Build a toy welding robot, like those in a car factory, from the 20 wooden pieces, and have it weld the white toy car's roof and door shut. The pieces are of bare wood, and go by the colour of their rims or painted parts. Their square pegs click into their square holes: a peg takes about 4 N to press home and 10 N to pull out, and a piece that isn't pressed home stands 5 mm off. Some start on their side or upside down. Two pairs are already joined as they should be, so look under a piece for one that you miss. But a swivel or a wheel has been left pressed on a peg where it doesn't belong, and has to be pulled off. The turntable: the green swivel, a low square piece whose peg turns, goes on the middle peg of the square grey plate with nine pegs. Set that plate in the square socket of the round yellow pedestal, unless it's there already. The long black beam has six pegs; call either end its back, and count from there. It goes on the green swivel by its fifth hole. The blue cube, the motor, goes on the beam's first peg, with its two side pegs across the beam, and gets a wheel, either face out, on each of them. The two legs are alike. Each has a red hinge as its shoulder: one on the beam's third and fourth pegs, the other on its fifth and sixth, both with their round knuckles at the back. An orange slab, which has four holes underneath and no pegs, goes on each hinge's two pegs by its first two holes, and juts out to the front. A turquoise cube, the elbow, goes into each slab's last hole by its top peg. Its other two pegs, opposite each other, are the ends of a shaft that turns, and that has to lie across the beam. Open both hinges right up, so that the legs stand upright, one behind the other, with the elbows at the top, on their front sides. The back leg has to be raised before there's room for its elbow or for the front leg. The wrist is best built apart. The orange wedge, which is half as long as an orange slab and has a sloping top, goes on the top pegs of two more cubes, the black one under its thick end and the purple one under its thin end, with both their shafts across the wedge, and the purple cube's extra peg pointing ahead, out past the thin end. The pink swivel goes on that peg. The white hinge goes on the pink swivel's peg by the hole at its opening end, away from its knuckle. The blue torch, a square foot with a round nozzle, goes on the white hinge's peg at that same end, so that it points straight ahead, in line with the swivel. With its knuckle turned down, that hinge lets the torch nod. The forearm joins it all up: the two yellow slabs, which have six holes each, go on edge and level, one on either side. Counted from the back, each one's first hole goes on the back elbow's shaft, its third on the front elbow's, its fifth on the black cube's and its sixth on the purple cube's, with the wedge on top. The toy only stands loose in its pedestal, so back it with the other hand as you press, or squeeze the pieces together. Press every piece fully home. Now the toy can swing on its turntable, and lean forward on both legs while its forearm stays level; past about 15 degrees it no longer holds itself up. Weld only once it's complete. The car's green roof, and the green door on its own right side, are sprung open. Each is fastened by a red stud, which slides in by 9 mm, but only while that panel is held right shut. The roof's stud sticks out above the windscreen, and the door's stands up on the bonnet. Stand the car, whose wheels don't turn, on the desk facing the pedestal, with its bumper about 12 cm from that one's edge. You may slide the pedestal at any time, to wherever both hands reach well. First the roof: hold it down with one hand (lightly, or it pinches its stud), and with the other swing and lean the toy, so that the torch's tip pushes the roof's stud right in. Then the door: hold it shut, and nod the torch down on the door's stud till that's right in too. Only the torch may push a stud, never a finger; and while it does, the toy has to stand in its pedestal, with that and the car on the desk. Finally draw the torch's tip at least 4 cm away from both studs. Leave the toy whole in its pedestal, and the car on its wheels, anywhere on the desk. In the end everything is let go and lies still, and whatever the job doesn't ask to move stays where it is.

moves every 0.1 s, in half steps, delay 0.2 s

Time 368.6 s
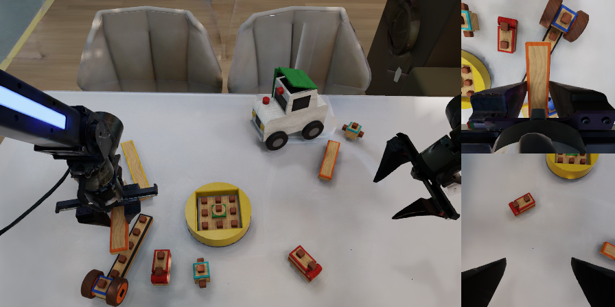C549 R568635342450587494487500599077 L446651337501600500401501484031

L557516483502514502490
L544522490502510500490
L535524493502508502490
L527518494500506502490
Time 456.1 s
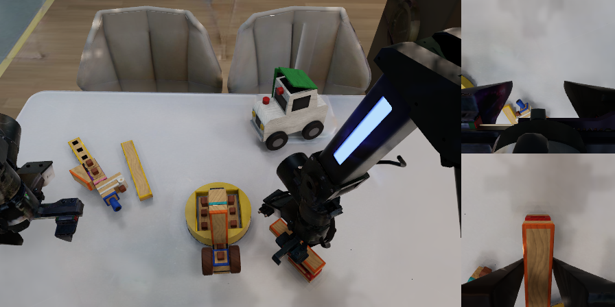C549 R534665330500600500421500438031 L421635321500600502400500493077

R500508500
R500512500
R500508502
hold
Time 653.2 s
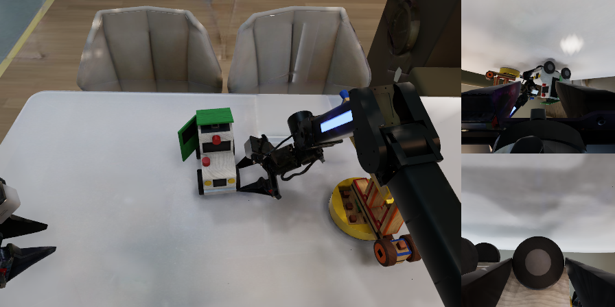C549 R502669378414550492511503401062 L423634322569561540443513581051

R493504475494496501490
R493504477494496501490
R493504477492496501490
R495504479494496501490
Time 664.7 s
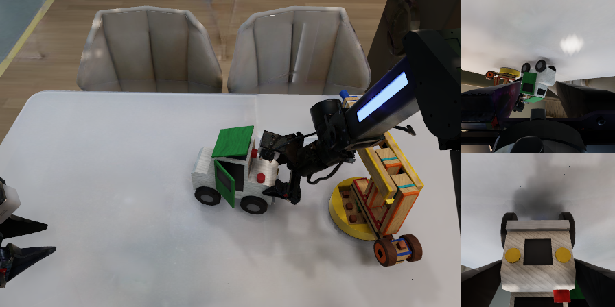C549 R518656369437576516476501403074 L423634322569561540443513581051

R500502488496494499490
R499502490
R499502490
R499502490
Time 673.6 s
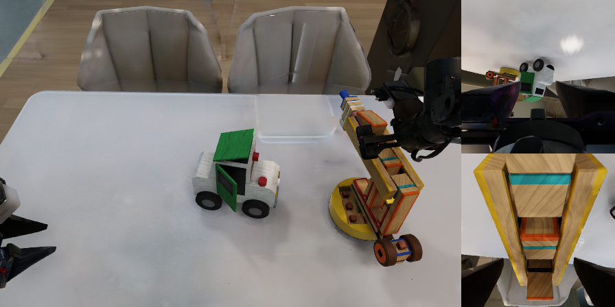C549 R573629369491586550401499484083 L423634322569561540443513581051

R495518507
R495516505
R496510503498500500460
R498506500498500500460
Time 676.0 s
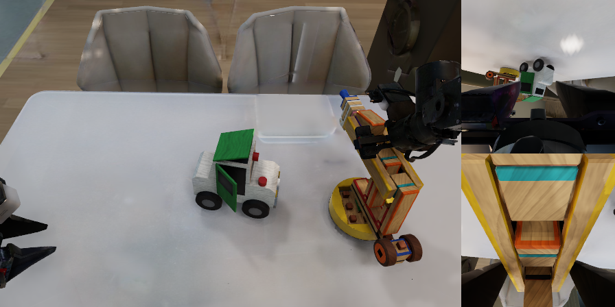C549 R572632372491586550401499484067 L423634322569561540443513581051

R490500497500474500490 L557484542490502501500
R490500497500472500490 L561484542486500502500
R491500495500472500490 L557486542485500504500
R491500495500472500490 L557486544487498506500
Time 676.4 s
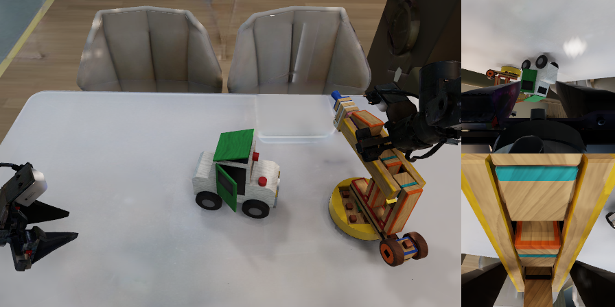C549 R571632371485586548404499472067 L433632328570563535445515582051

R491502495500472498490 L556486546487498506500
R493502495500480498490 L536490533492498503500
R495500495500480500490 L534488533494498503482
R495500495498478500490 L545486538493498505482
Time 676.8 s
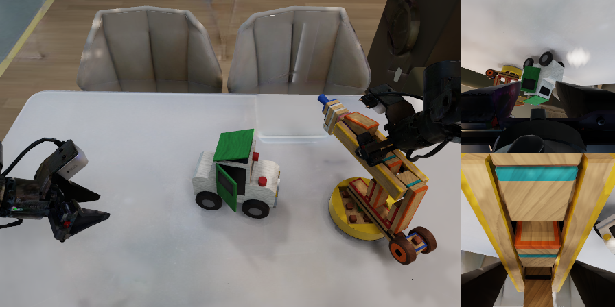C549 R569632371478586546410499457067 L445629334569567528446521581051

R493502493498474500490 L560482546493498505490
R495502493500480498490 L538488533496496503500
R495502493500480498490 L536488535496496503485
R495502493500478498490 L545486542495496505485
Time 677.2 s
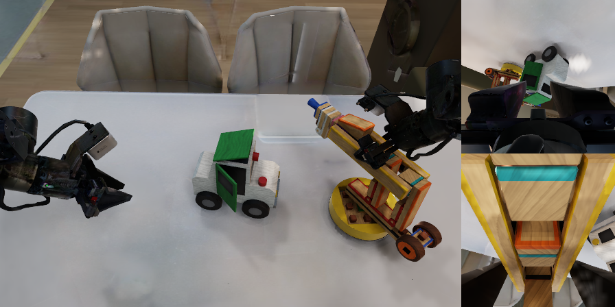C549 R568632370472586542416499446067 L453627340568569525446524580034

R493500491500474500490 L560484548496498503491
R497500494500480500490 L538492533
R497502494498480498490 L538492533498494502488
R495502491498476498490 L547488541497494504488
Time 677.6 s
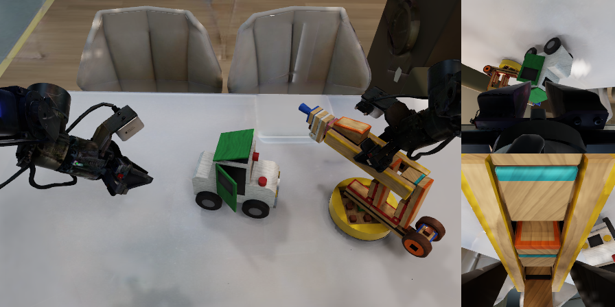C549 R566632369467586539423500436067 L462624346566572522445527579020

R495502489500474498490 L562484549498496502494
R499502492500482500490 L540490536
R499502494500480500490 L540492536498494500494
R499502492498476498490 L549490543498494500494
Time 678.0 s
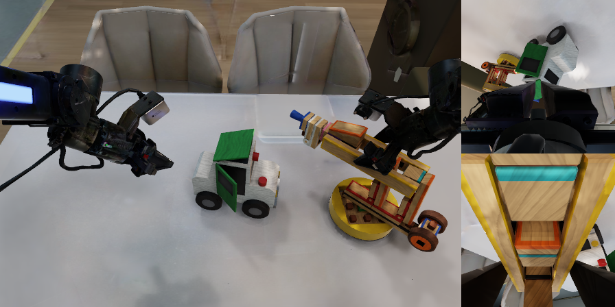C549 R565632368461586533434500425067 L473622352565573521443529577006

R497502490500472498490 L564486549
R499502492500482498490 L542492534
R499502492500482498490 L542494534500494500500
R499502492500478498490 L551494541498492498500
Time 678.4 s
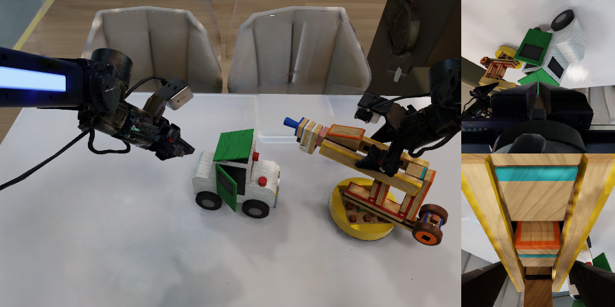C549 R564632367457586528444499417067 L481620358566573520442531575000

R499502490500474498490 L564492547499494496500
R501502492500480498490 L546496534
R499502492500482498490 L536504529500496498500
R499502494500482498490 L536508529502496498500
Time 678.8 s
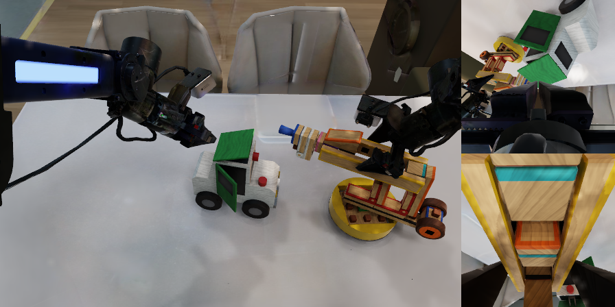C549 R563632365454586522455499411067 L491619363566572520441534573000

R499502494500482498490 L539508527502496498500
R499502494500484498490 L535506525
R501502496500490498490 L519502521
R492504497500486498490 L512508516
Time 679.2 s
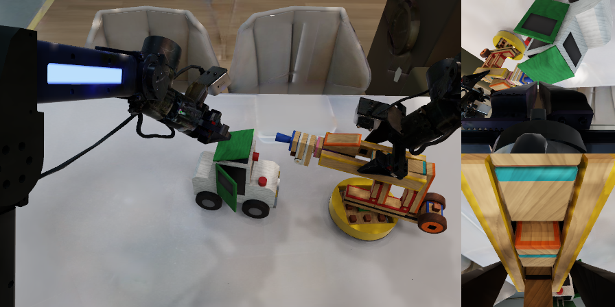C549 R563632364452586517466500406067 L499621367567571519440536572000

R486506498500484498490 L510512513
R484506496500482500490 L513514512
R486506496500484500490 L511514510
R490504497500488498490 L509512509
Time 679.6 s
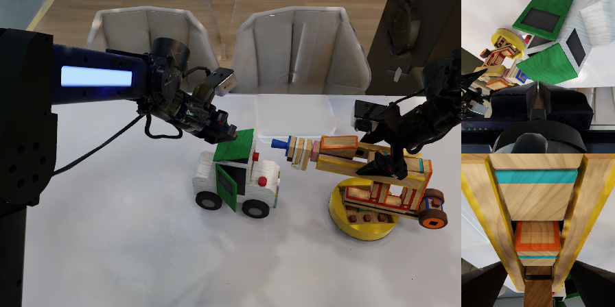C549 R561632363451586513473500404067 L501622368567571520440537571000

R490506497500486498490 L505510509
R491506495500486498490 L503506508
R493504495500490498490 L501504508
L501504508
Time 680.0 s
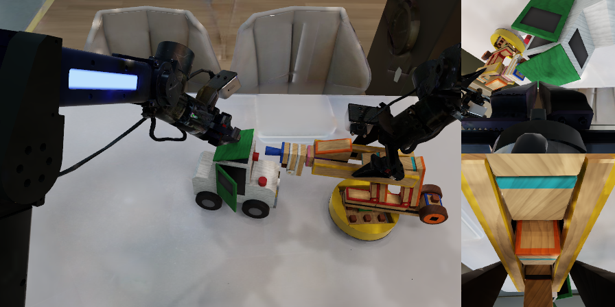C549 R558633363450586509482500402067 L502624368567571520440536571000

L501504508
L501502506
hold
hold
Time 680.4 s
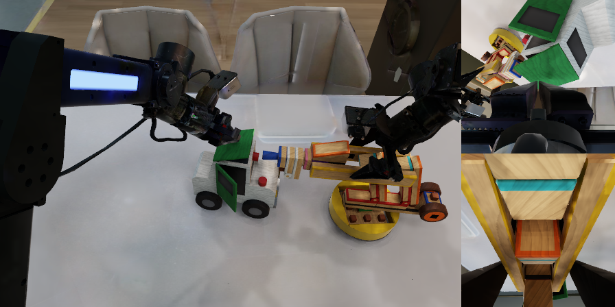C549 R557634362450586507486500401067 L502624369567571521440535572000

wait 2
L506510501500498498500
L512518500
L510518497
L506516497
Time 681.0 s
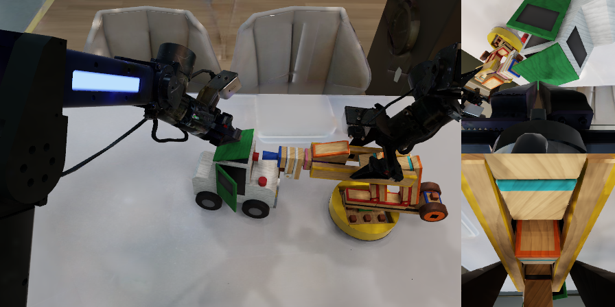C549 R557634362450586507486500401067 L503625369567571522439535571000

L504518499
L504520497
L503520496
L501518496
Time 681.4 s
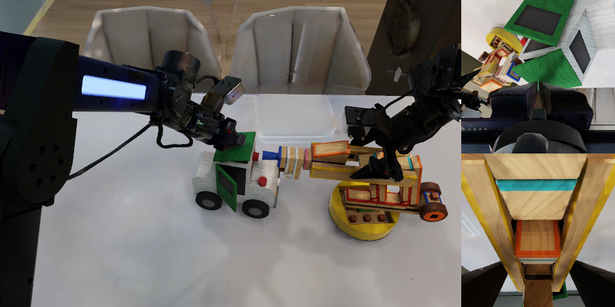C549 R557634362450586507486500401067 L505628369567570523439535571000

L501518496
L499516494
L497514492496500503500
L497512494
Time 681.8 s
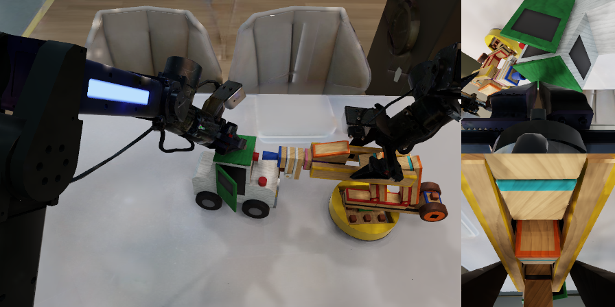C549 R557634362450586507486500401067 L505630369568570523439535571000

L497510492
L497508494
L497508494
L497508494
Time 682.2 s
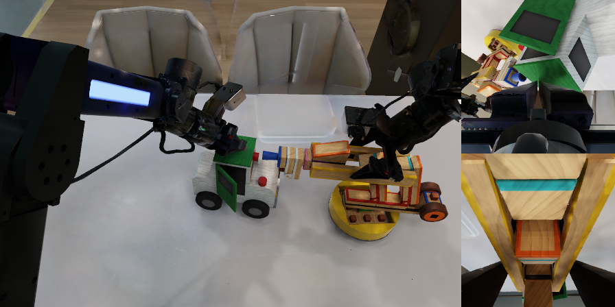C549 R557634362450586507486500401067 L505631369567570523439535571000

L497506496
L496504497
L498504498
L498504498
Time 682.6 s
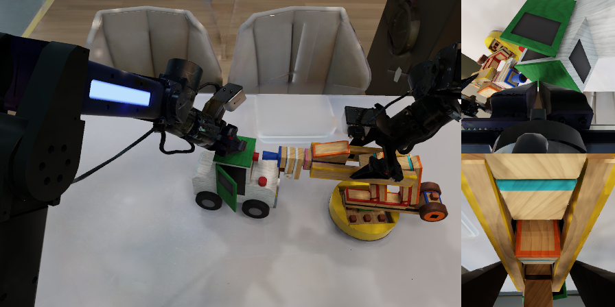C549 R557634362450586507486500401067 L505631369567571522439535571000

L498504498
L498504498
L498504498
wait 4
R496504503
R489508505500502500490
R483510506
R479510505
R481510504
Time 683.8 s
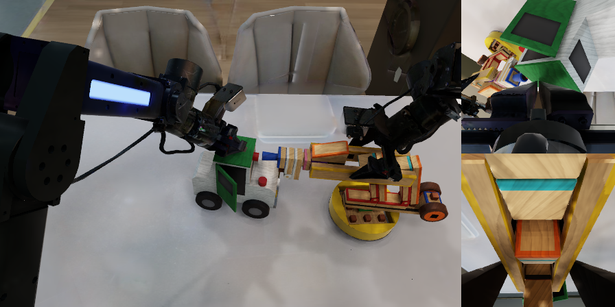C549 R557634362451587507486500401067 L505631369567571522439535571000

R483506504501502504490
R479504505501502506490
R479500505501500508490
R477498505503500510490
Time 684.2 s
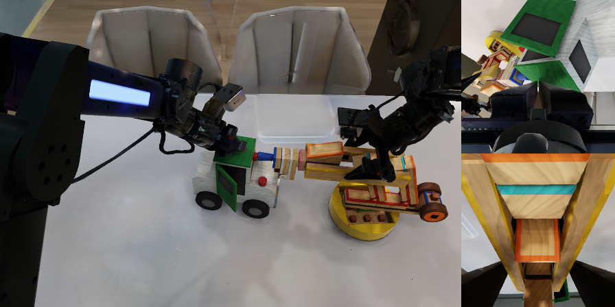C549 R555635363451587507485500401067 L505631368567571522439535571000

R479496505503500510490
R481496504503500510490
R481496504503500508490
R481496504503500508490
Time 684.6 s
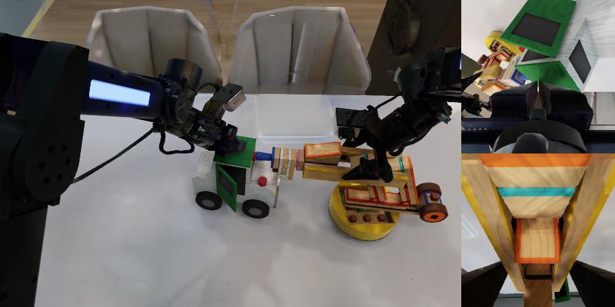C549 R554635363450587507485500401067 L505631368567571522439536571000

R483496504501500508490
R483494504501498510490
R485494504501498508490
R485494504503500508490
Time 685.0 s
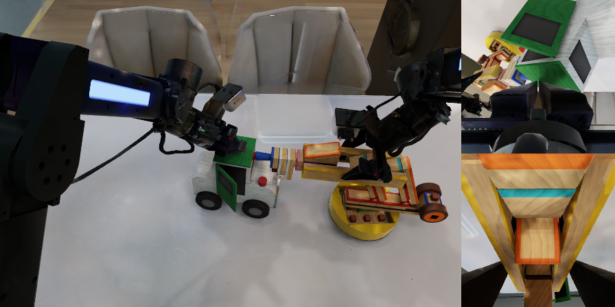C549 R554636363450586507485500401067 L505631368567571522439535571000

R488494502503500506490
R490494503501500506490
R490494503501498506490
R490492501501498506490
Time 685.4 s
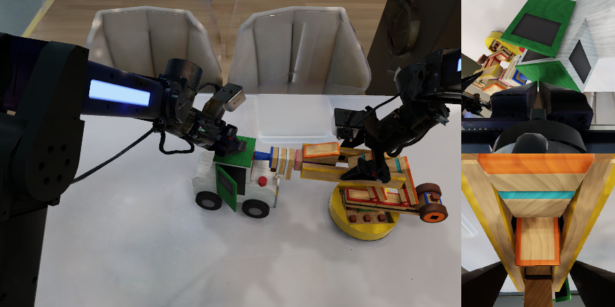C549 R553636363449586508485500401067 L505631368567571522439535571000

R490492501501498506490
R492494501
R492494503
R492494503
R492494501
R492494501
R492494501
R492494501
R492494501
R492494501
R492494501
R492496501
R492496501
R494496501
R494496501
R486496500500500498490 L500486502502500498500
R478498501499500492490 L501472504
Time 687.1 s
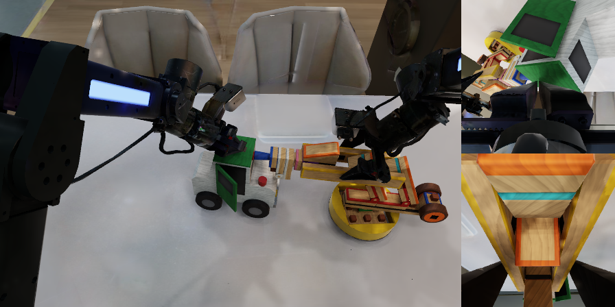C549 R553636363449586507485499401067 L505632369567571522439535571000

R470500498498498484490 L493458509
R468502496499496476490 L485442520505502495500
R478504495498496469490 L467430538509502493500
R497508496498500467490 L457422551511502491500
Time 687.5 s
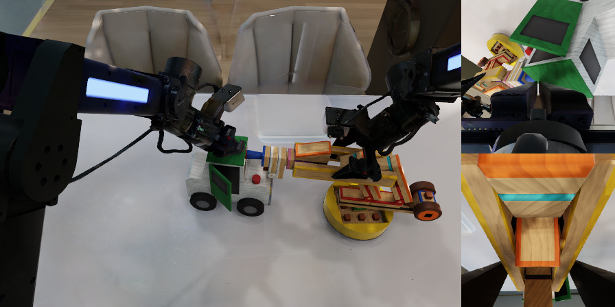C549 R548635364450586507486500401067 L503631367565574519438536569000

R512512498497504463490 L453420552513502490500
R522514501499504460490 L449430546513504490500
R520514503500504458490 L446438541511504491500
R522512503499506460490 L448440539511504491500
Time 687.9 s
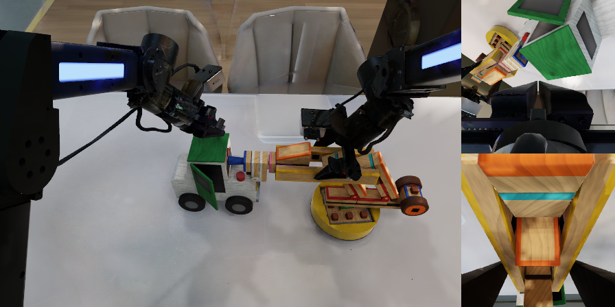C549 R540635363453588504490500401067 L495624372564574519437536568000

R518512504500506458490 L449448534523508491500
R514512504500504456490 L450458528536514491500
R508514503500504454490 L457474516543518492500
R506516503500502454490 L466482510552518491500
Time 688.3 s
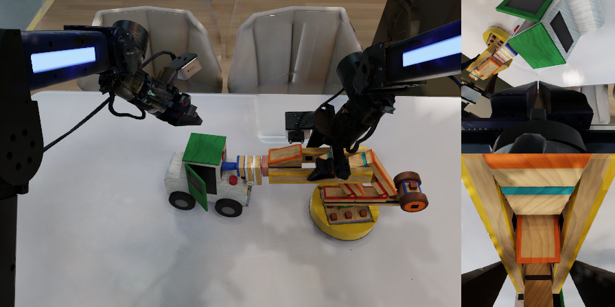C549 R536635362465594503491499400067 L483621376565574519439535571000

R508518503500502452490 L484492502556518491500
R510518503502502452490 L498494500558520492500
R512518504503502450490 L508492501560522490500
R512516504503502450490 L512492500560522490500
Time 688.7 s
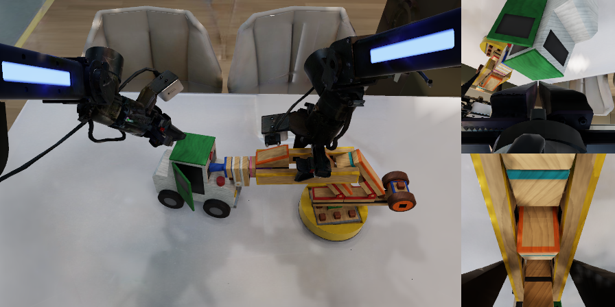C549 R530635362478598500493499400067 L476627371567569527446521581000

R511514506504502452490 L516492498560520492500
R505512505504500454490 L517498496559518494500
R495510505506498456490 L520512487553520495500
R487508506505498460490 L523524477547518498500
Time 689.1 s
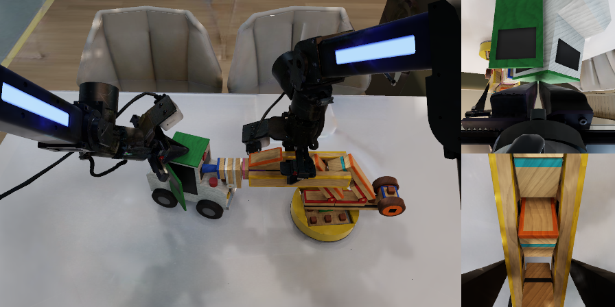C549 R527637361497600498493498400067 L477632367573556538457496590000

R477508505507498465490 L525538467540516501500
R467510504506496471490 L528550457534516503500
R457510504506494473490 L535566448526518501500
R500500500500500500490 L500500500500500500500
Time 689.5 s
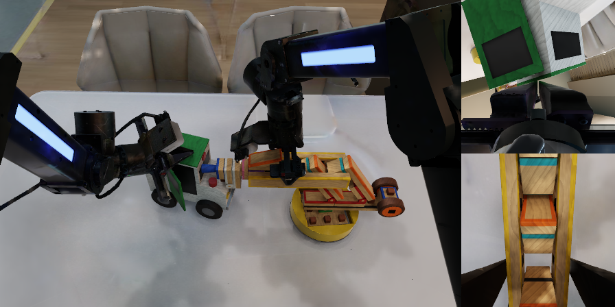C549 R527637361519598496493498400067 L480631366579538548466463586000

R500500500500500500490 L500500500500500500500
R503498504 L504510499
R509494507504500488490 L502506500
R509494507506500489490 L500508500
